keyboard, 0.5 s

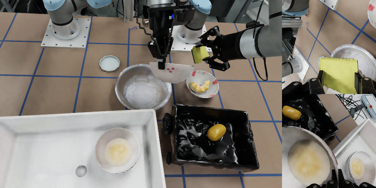R 97 464 379, 12 80 -59, -57 -43 -70, 6. L 233 462 441, -41 76 51, 44 65 -62, 47. Camera 798, 5 86 50, 100 -6 0

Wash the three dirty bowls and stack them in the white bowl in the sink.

R> d10 r17 w15 k16 q8 j5 x6 L> d16 r2 w18 i10 q6 j8 x40
